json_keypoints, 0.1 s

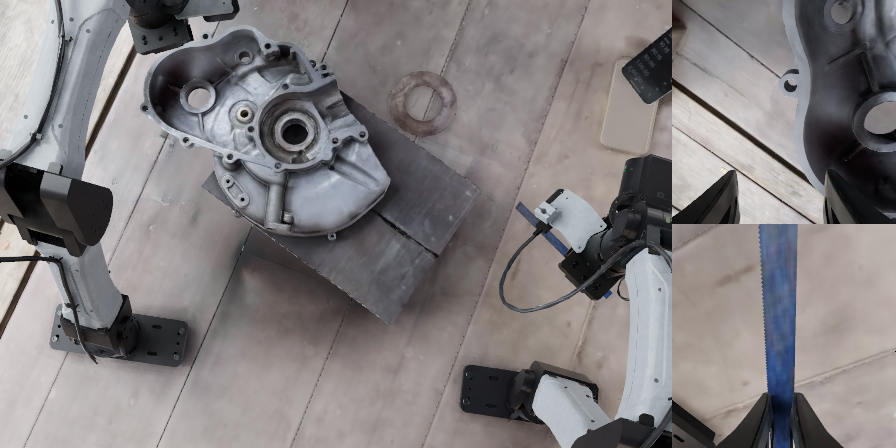R 196 -335 114, -3 1 -100, 79 -61 -3, 12. L 416 261 210, 17 -1 -99, -90 -40 -15, 43. Camera 57 -12 1066, 15 2 -99, 15 -99 0
{"right": {"points": [199.0, -335.5, 234.2, 183.2, -325.0, 114.7, 208.2, -344.4, 113.8]}, "left": {"points": [395.9, 262.5, 327.9, 387.8, 248.8, 204.8, 445.0, 274.1, 214.5]}}

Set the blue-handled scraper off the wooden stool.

{"right": {"points": [209.1, -357.9, 205.7, 196.8, -350.7, 85.8, 218.8, -366.0, 85.7]}, "left": {"points": [395.8, 262.5, 327.9, 388.2, 248.9, 204.9, 444.7, 274.0, 214.5]}}
